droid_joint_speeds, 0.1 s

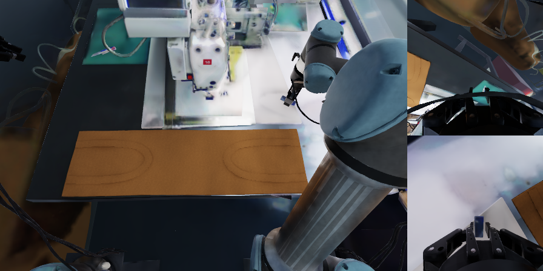R joints 74 -64 105 -131 -90 -74, 597 -340 24, 0 1 -100, -85 53 0, 35. L joints 115 -56 75 -115 -125 78, 671 599 188, 33 -47 -82, 82 58 0, 36. Camera 69 0 753, 46 -1 -89, -1 -100 1

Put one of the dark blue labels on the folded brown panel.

[0.00, 0.00, 0.01, -0.01, 0.00, 0.00, 0.61, 0.00, 0.00, 0.00, 0.00, 0.00, 0.00, 0.59]
